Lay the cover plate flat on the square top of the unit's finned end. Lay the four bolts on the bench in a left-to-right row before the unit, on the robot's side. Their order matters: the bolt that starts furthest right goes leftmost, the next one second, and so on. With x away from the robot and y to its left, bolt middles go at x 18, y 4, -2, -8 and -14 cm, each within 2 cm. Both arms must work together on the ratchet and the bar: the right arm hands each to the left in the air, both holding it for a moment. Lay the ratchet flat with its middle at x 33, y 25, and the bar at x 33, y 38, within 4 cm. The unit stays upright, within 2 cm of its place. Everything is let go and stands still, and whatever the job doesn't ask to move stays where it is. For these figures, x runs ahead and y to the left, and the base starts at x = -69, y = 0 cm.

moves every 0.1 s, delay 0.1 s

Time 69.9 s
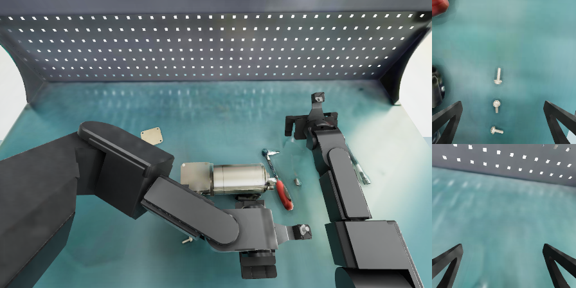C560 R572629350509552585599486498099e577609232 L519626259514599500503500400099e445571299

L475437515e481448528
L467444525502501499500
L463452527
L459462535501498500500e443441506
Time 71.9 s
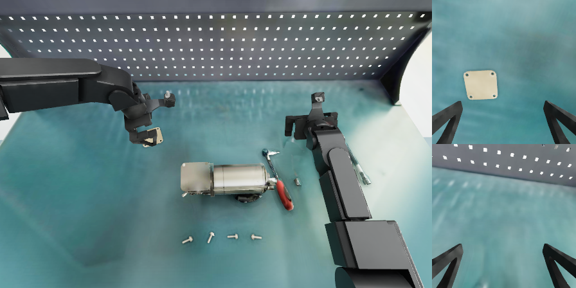C560 R572629350509552585599486498099e577609232 L448627337512599503530500405099e396533293

L480539523499496503500
L488529511499498504500
L494521503499500503500
L501511498e504510500
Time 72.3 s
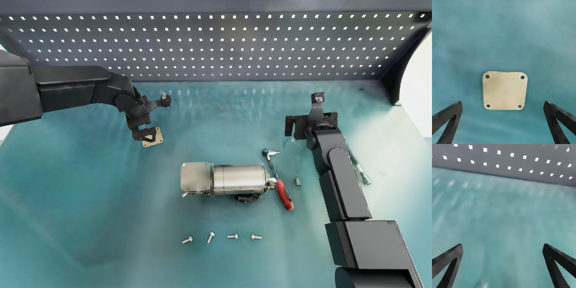C560 R572629350509552585599486498099e577609232 L443638344510599504535500406099e402539297

L501507496e501507499
L503503497
L503500499
L503500499
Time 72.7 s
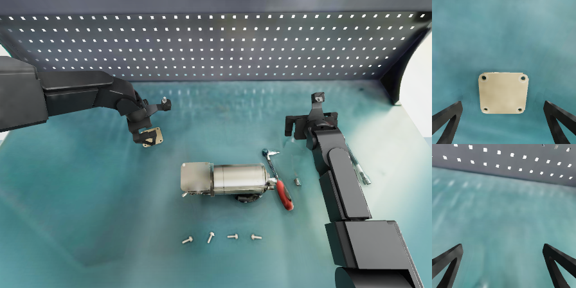C560 R572629350509552585599486498099e577609232 L442640343509600503534500406099e403540296

L503500500
L503500499
L503500499
hold
hold
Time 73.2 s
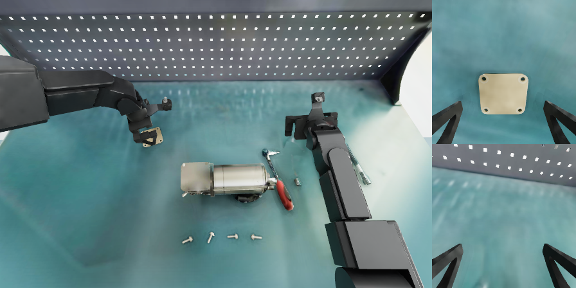C560 R572629350509552585599486498099e577609232 L443640343509600503533500406099e403541297

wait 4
L500505500
L500511501500501500500
L500514501
L497514501
L494512501
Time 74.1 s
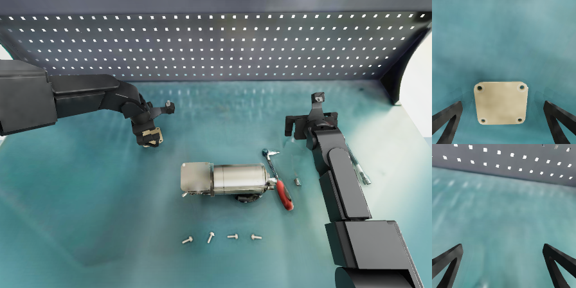C560 R572629350509552585599486498099e577609232 L444644343510599503531500405099e405543298

L494511501
L495506501
L496503501
L496501500
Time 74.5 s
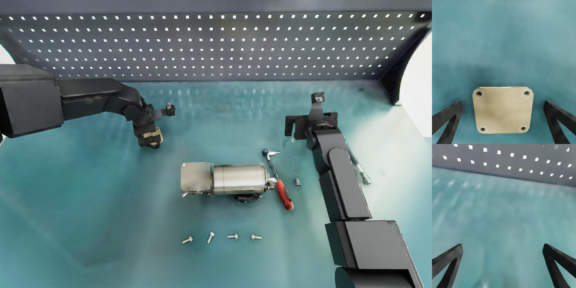C560 R572629350509552585599486498099e577609232 L444646343510599503532500405099e407545298

L496501500
L497501500
L497501500
L497501499
L498500499
hold
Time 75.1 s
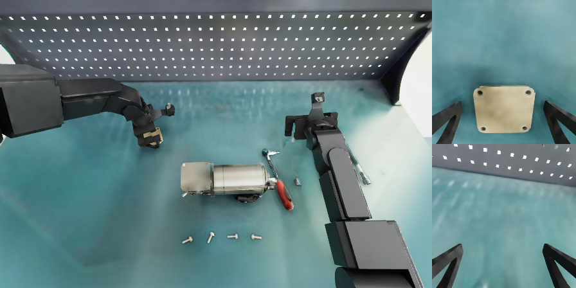C560 R572629350509552585599486498099e577609232 L444646343509600503532500405099e407545298

R500499500500500500460 L498500499500500501460
R500499500500500500460 L498500499500500501460
R500499500500500500460 L499500499500500500460
R500499500500500500474 L499500499500500500460
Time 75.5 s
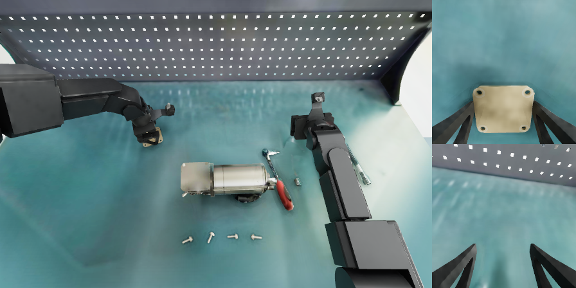C560 R572629350509552585599486498050e577609232 L444646343509600503532500405069e407545298

R500499500500500500490 L499500499500500500460
L499500499500500500460
hold
hold
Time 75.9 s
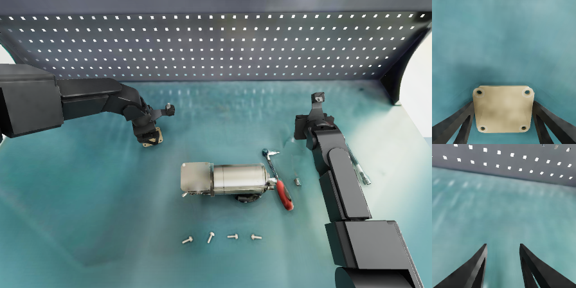C560 R572629350509552585599486498040e577609232 L444646343509600503532500405069e406544298

hold
R496499495497500500500 L499492499
R491498491494499500500 L499485499
R482495483490498500500 L502466498
R475497476485497501500 L506448501501501498490
R467497472482496502500 L516433498504504497490
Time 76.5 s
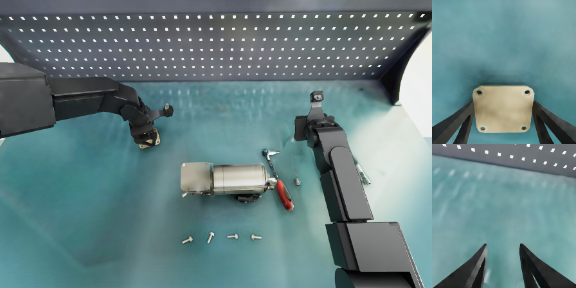C560 R568630344509565575599486501040e576609232 L442639340506600501532499405069e402540296

R466495471479496502500 L523430491504505497490
R468494474478495502500 L534433479503508495490
R470493478479495502500 L539436476504509495490e479482484
R473492485480496502500 L543443468504510495490e483489486
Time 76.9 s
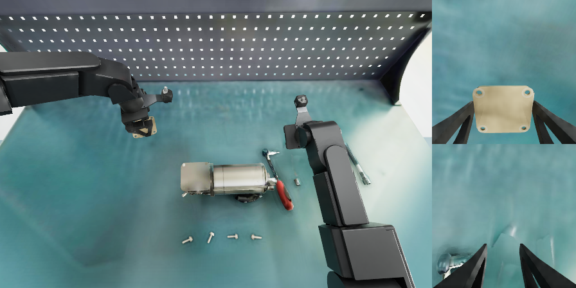C560 R558632330505588547599489510040e574609234 L449617334504600504525502403069e394530292

R473490489480496502500 L546449463505509494490
R475493490479496502500 L548461454504510496490
R479496490477496502500 L549466452505511496490
R506505482470492490500e616383623 L551475450506511497490
